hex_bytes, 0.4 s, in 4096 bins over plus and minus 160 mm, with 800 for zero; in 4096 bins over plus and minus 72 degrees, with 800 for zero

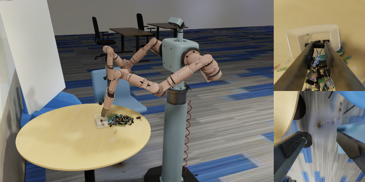R -237 746 2148, -4 100 0, -32 -1 95, 82. L -240 781 1664, -34 94 10, -9 -14 99, 24. Camera 856, 0 34 94, 100 0 0

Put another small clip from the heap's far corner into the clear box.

8008008008008008000058718DBA7B7E884279BCB8
